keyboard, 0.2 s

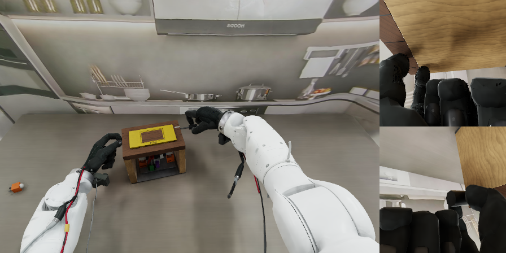R 13 542 566, -73 68 -8, 18 9 -98, 13, tips -14 -136 175, -15 -162 174, -15 -132 119, 0 -126 108, 13 -127 98. L -235 549 504, 73 -51 45, -15 52 84, 18, tips -7 142 186, -8 169 181, -9 142 118, 2 139 106, 16 129 87. Camera 694, 1 69 72, 100 -1 0

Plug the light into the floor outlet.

R> a5 r1 s1 x13
